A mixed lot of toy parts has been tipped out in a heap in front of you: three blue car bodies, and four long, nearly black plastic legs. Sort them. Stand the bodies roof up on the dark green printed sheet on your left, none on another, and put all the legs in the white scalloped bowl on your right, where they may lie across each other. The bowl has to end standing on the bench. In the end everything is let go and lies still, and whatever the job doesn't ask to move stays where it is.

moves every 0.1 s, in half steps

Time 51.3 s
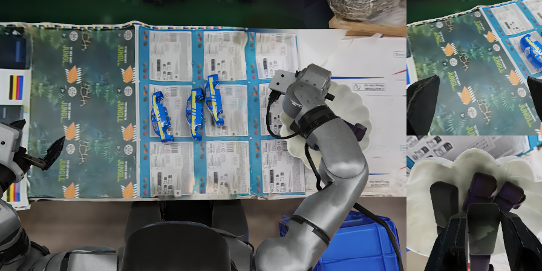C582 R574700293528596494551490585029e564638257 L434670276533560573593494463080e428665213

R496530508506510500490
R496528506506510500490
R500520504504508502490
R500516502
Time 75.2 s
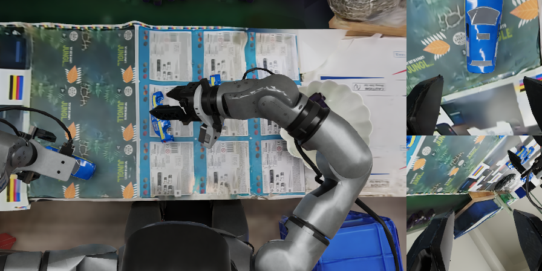C582 R488663288422561509448444435054e561628260 L426694264499600500464500407073e423623224

R501582518481528471500e469500518
R515606521476536459500e461500520
R535624524475542445500e453498522
R563630525479548433500e449498520
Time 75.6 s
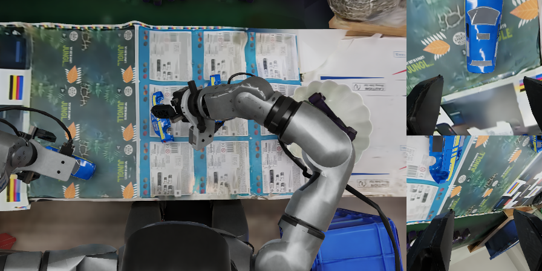C582 R490681290443581514424454454054e554628263 L426694264499600500464500407073e423623224

R589626524482550425500e449496516
R611610523488550420500e451496514
R621586522496548422500e454496510
R619560520501542430500e462496506
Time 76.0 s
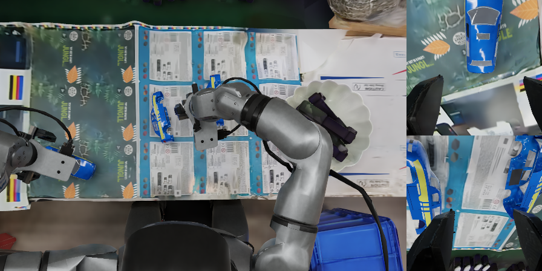C582 R504697292482597517404486477054e545627266 L426694264499600500464500407073e423623224

R605536519503534442500e470496503
R577518514504522460500e480498503
R545508512503512478500e490498500
R524502509503506488500
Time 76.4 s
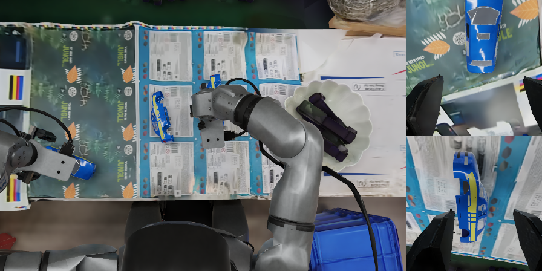C582 R517702294509598518401511491054e542627266 L426694264499600500464500407073e423623224

R514500507504502494500
R512500507504500494500
R512500505
R512500507502500494500
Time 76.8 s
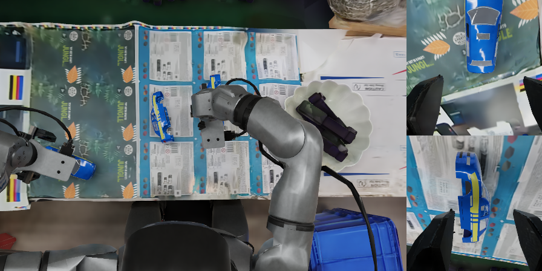C582 R517702294510598518401512492054e542627266 L426694264499600500464500407073e423623224

R510498508
R506498506
hold
hold
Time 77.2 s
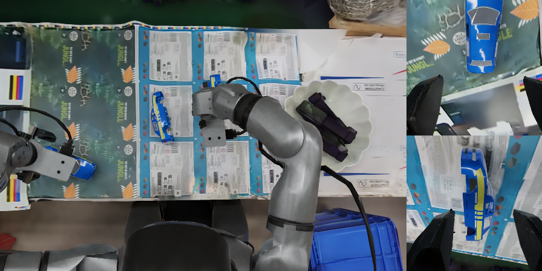C582 R518702295512597519401514492054e541627266 L426694264499600500464500407073e423623224

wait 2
R502512502
R506524506500502498500
R506526506
R508528508
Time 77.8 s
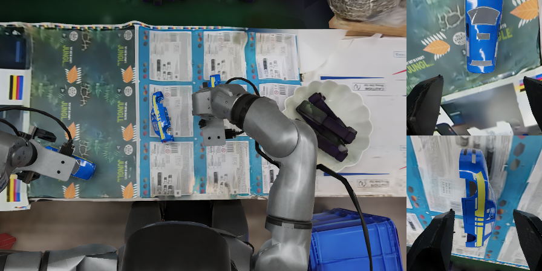C582 R519705296513597518401515493054e540629267 L426694264499600500464500407073e423623224

R506530508
R508534508
R508532508
R508532510
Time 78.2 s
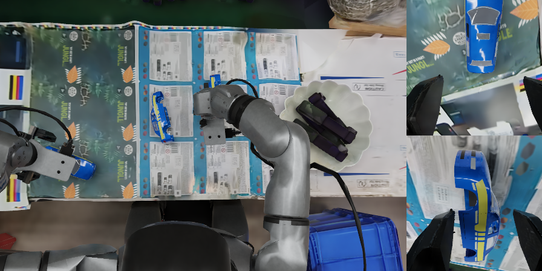C582 R519711297513597518401514493054e539633267 L426694264499600500464500407073e423623224

R508526508
R508518506
R508512504
R504510500500500498460
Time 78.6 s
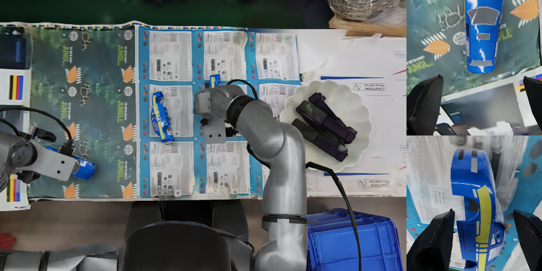C582 R520714298513597519401514493047e538636267 L426694264499600500464500407073e423623224

R504506500500500498460
R504504498500500498460
R504504498500500498464
R504504498500500500464
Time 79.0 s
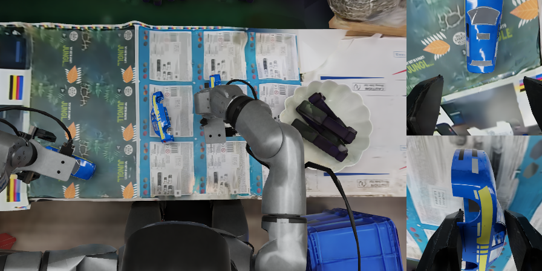C582 R520714298514597519401515493037e537636267 L426694264499600500464500407073e423623224

R504504498500500500464
R504472498
R504438498
R498414496
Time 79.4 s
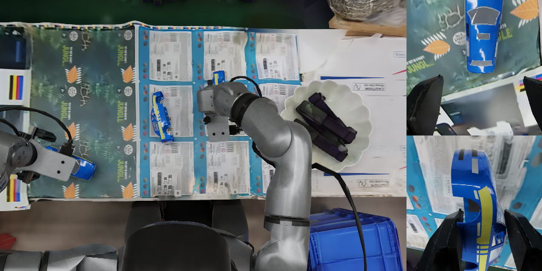C582 R522707299515597520402517494037e540632267 L426694264499600500464500407073e423623224

R488412491
R489446488
R492478490
R492496494
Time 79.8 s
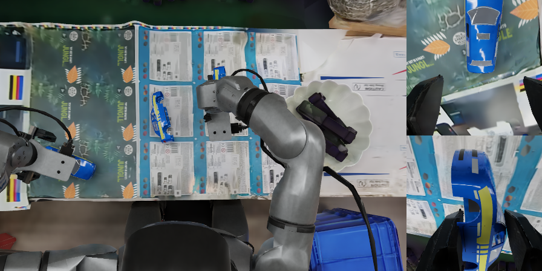C582 R521698298515597519402517493037e542625266 L426694264499600500464500407073e423623224

R492496498
R494496498
R494496498
R494496500
R496496502
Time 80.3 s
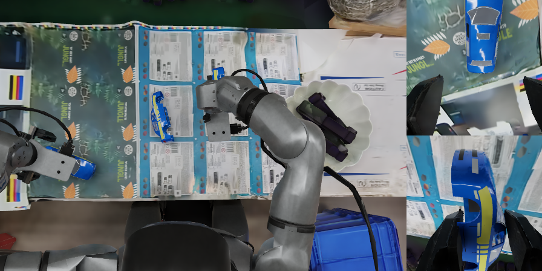C582 R521698297514597519401516493037e542625266 L426694264499600500464500407073e423623224

hold
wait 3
R490496498498496504490e502500500
R466484494497482518490e510496498
R435464489498462534490e524490495
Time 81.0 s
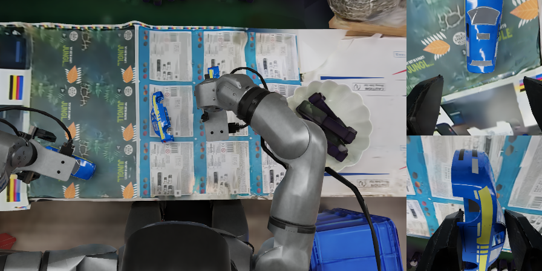C582 R518697297509598518401511490037e542624266 L426694264499600500464500407073e423623224

R417438480500442546490e536484490
R406414466505428552490e541480488
R420398460510424550490e547480484
R440392459514426541490e545480482
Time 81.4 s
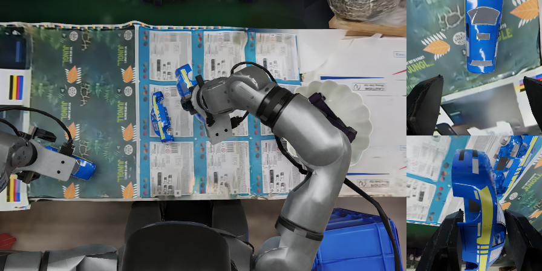C582 R504681293470594517415481452037e550620263 L426694264499600500464500407073e423623224

R464398462517434529490e539484482
R484418467517448517490e531486484
R493444478514464509490e519492489
R495474486506480504490e508498496
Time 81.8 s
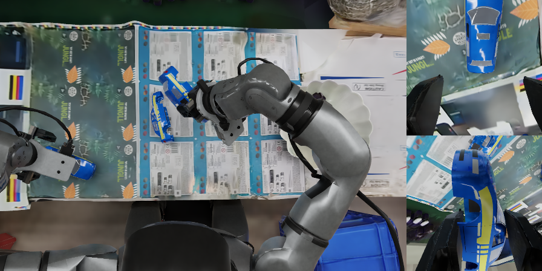C582 R501668289456589515433478430037e556618261 L426694264499600500464500407073e423623224

R494490494502492502490
R496498496
R496500498
R496500498
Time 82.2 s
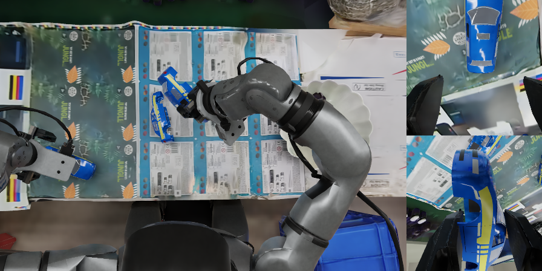C582 R501667289455588514435479427037e556618261 L426694264499600500464500407073e423623224

R496500498
R496500498
hold
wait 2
L510502508506504498500e500502500
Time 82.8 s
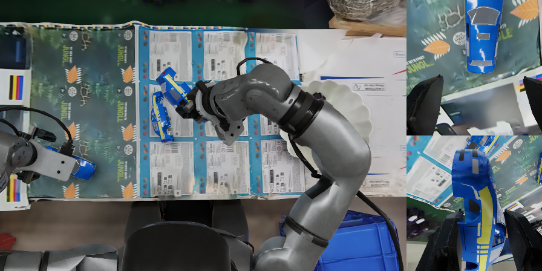C582 R500667288455588514435478427037e556618261 L426694264500600501464501407073e422624224

L534504530517514489500e496514500
L571504557535528478500e492530500
L612496579550540468500e490544502
L647474591566550459500e490554504
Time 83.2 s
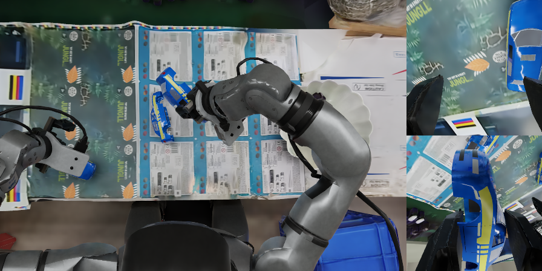C582 R500667288455588514435478427037e556618261 L439695274517596522453527416073e421629224

L675438602582556448500e492562508
L687404589589558444500e499564512
L687376565589558444500e503564518
L672362534585554446500e507558520
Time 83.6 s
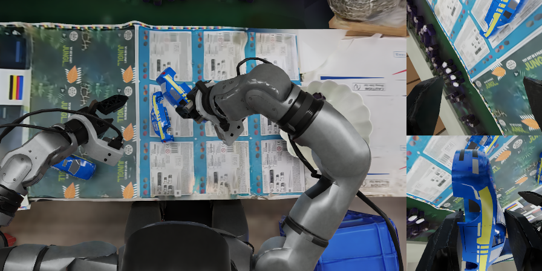C582 R500667288455588514435478427037e556618261 L471680290558563553451578461073e421641226

L645362509576548450500e509550520
L610382491560540461500e509538518
L571416485541528474500e507524514
L537454488521514487500e504510506
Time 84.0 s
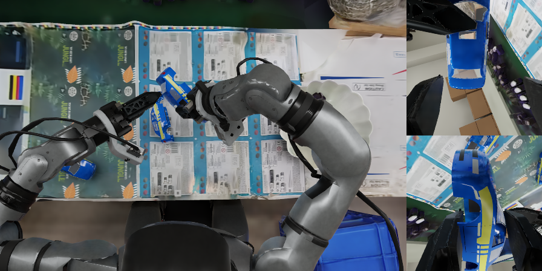C582 R500667288455588514435478427037e556618261 L488663290579531554465594497073e422647229

L518476491510506494500
L512484495506504498500
L510486496506504498500
L508488498504504498500
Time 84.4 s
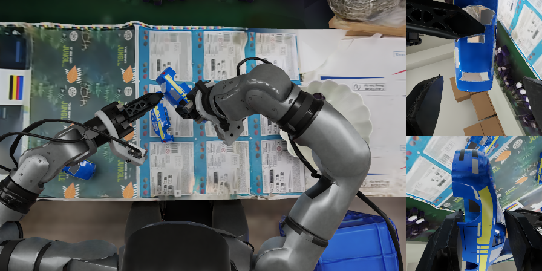C582 R500667288455588514435478427037e556618261 L488662290579529553466594500073e422647229

L508490496
L508492496
L506494498
L504496498
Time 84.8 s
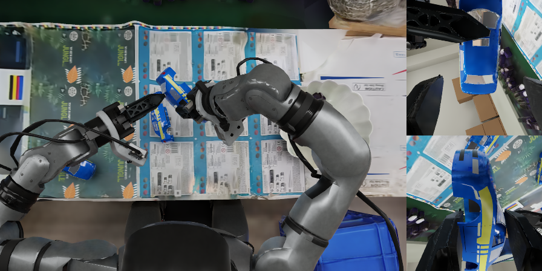C582 R500667288455588514435478427037e556618261 L489661289580528553467594501073e422647229

hold
hold
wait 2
L510502506500498502500
L521506511500496502500
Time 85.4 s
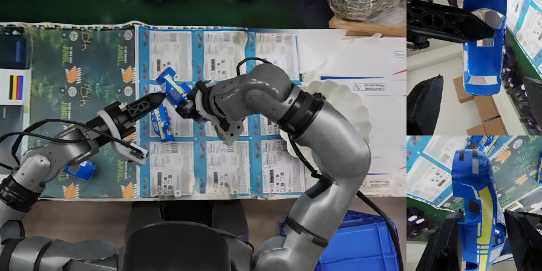C582 R500667288455588514435478427037e556618261 L491660290580527553468595502073e423648230

L529512517
L527520517
L523520517
L515520517498498504500
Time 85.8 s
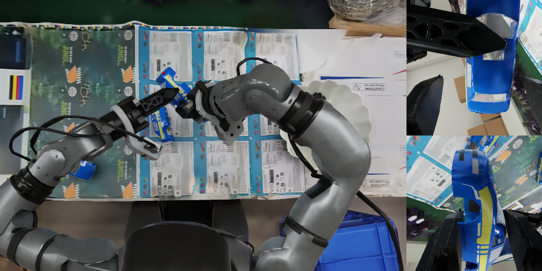C582 R500667288455588514435478427037e556618261 L496661292580526553468595502073e426653234

L513518513
L511516512
L508514510
L508512510
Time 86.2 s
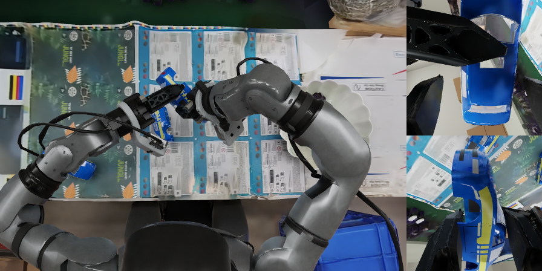C582 R500667288455588514435478427037e556618261 L498663294580527554468595502073e428655237

L510510510
L508510510
L504508506498498504460
L500508504498498504460
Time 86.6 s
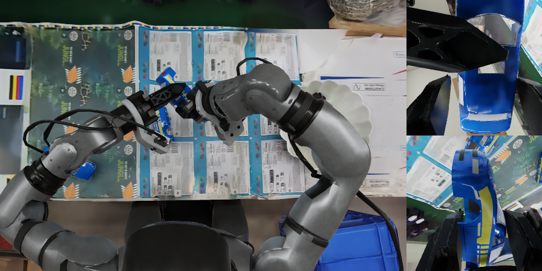C582 R500667288455588514435478427037e556618261 L499664295579528554467594501053e429656238

L500504500500500502460
L504500498502502500460
L504500498502502500460
L504500498502502500460
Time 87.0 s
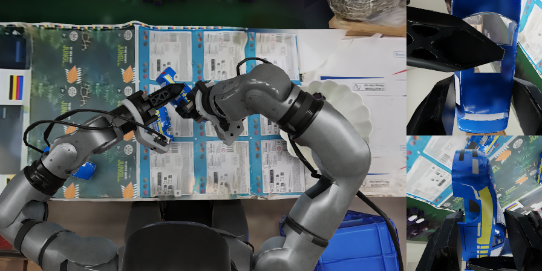C582 R500667289455588514435478427037e556618261 L499664296579528554466594500048e429656238

hold
hold
hold
hold
R500500500500500502518
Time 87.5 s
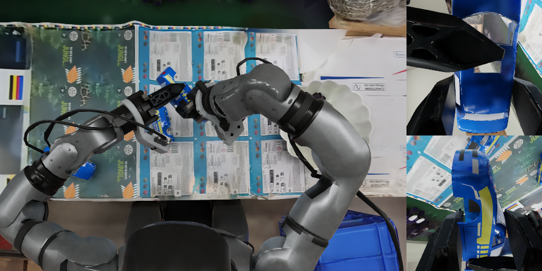C582 R500667289455588514435478427038e556618261 L499664296579528554466594501048e429656238

R500500500500500502518
R500500500500500500515
L496500504
L496500504
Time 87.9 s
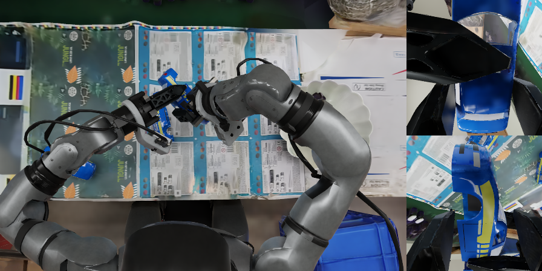C582 R500667288454588514435478427054e556618261 L500664295580528553466594502048e429656238

L496500504
hold
R512476497
R524454493
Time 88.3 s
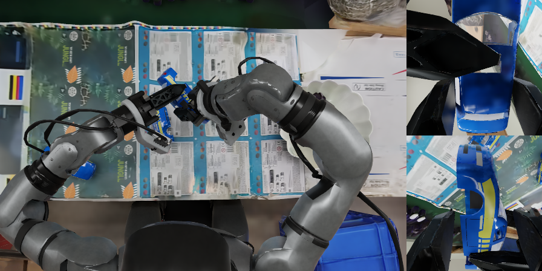C582 R502665289455588515435480427054e556617260 L500664295580528553466594501048e429656238

R531440486
R529440483
R521452485
R513462487
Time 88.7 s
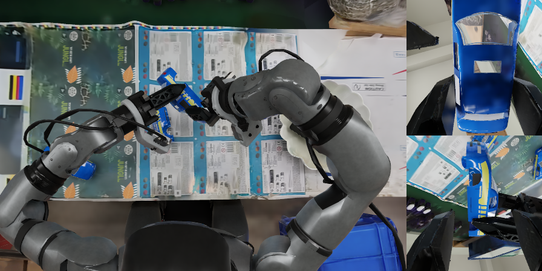C582 R507655287455588516435480427054e559612257 L499664295580528554466594501048e429656238

R506480492
R502490494
R500498496
hold
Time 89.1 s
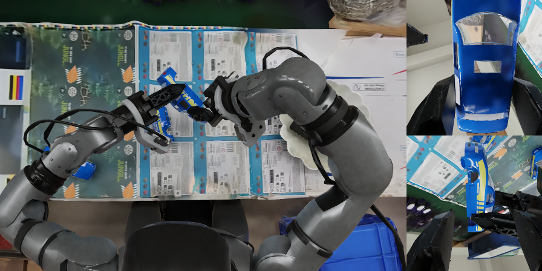C582 R507653287455588515435479427054e559610256 L499664295580528554466594501048e429656238

hold
hold
hold
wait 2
L496500506498496500490e500500500
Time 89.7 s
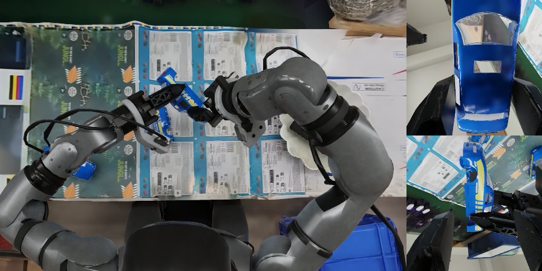C582 R507653286455588514435478427054e559610256 L499664296580528554466594501048e429656238

L485502523492488496490e500500502
L466510548484474493490e502498504
L443518571473460487490e502496508
L420532588463448482490e502496510
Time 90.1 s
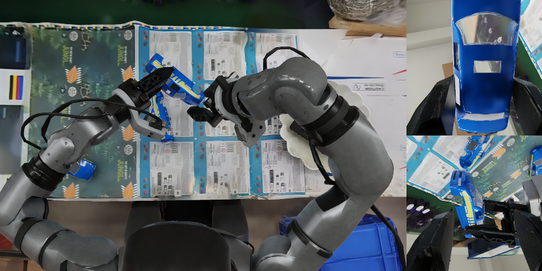C582 R507653286455588514435478427054e559610256 L492665305571529564473595486048e429656239

L395548597455436478490e505496512
L369562598449426476490e505494512
L346576590443416475490e505494514
L329588570439410473490e507492516
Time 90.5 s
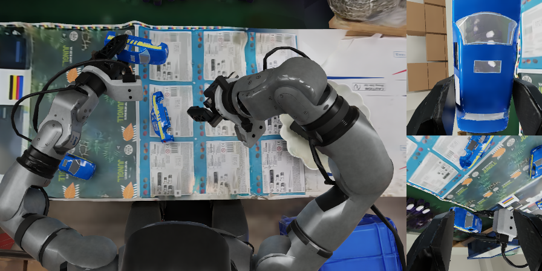C582 R507653286455588514435478427054e559610256 L469675322541543580502588452048e430654242

L320600543434406469490e507490516
L318608511434404467490e505490516
L327610478434404465490e507490516
L345608447434404465490e507490516
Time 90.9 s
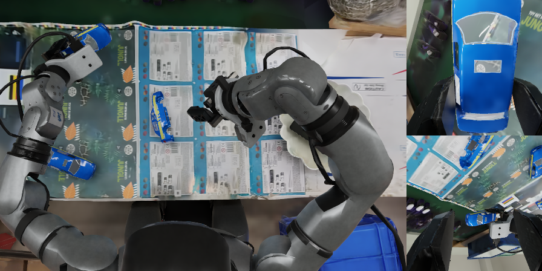C582 R507653286455588514435478427054e559610256 L437692323506569572552560439048e431653244

L370598424436408463490e507488516
L397588407440414461490e505488514
L425574400444422461490e505488512
L451560402450432462490e505490512
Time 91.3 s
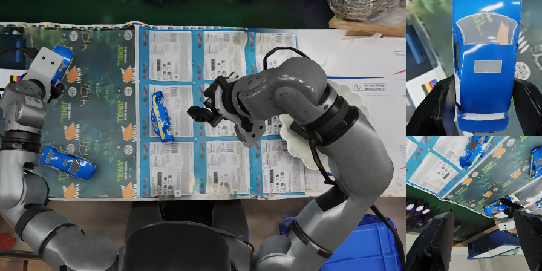C582 R507653286455588514435478427054e559610256 L421706309495590544589524462048e432651247

L468544411458440468490e504490510
L484534425467452474490e502494508
L493522442475464479490e502494506
L494512462483478489490e502496504
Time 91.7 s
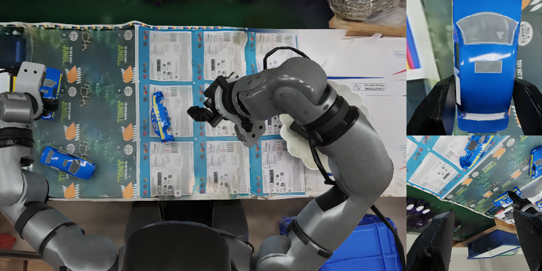C582 R507653286455588514435478427054e559610256 L419710297500596527599503486048e432649248

L495506478490490494490e502498504
L493504488494498500490
L494502494
L494502496
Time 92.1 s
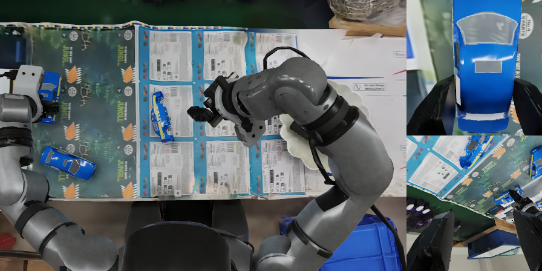C582 R507653286455588514435478427054e559610256 L419711296502597524599500490048e432649248

L494500496
L492500496
L494500498
L494500498
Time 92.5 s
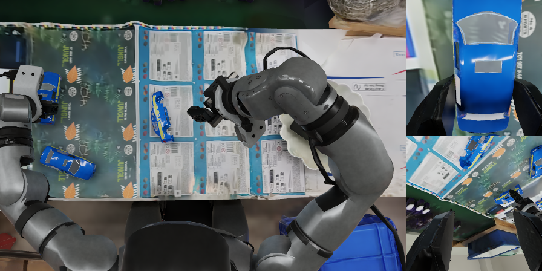C582 R507653286455588514435478427054e559610256 L418711296501597524599501489048e432649248

hold
hold
hold
L500514500
L500528500
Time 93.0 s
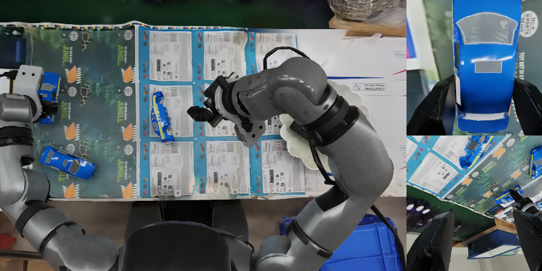C582 R507653286455588514435478427054e559610256 L418712296501597524599502489048e433650249

L500530498
L496524494
L496514494498498500522
L496508494498498500522
